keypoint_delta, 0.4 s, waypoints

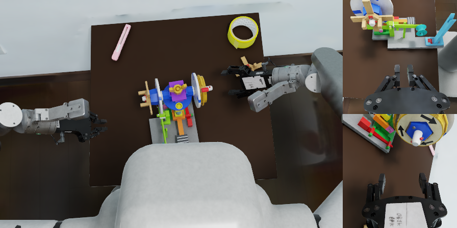R 171 1156 436, -82 55 11, -37 -68 63, 59. L -187 1099 293, 78 62 12, 15 0 -99, 13. Camera 1291, 0 96 28, 100 0 0

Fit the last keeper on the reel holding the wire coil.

R514505507553537553509523503 L500500500501500495499500504
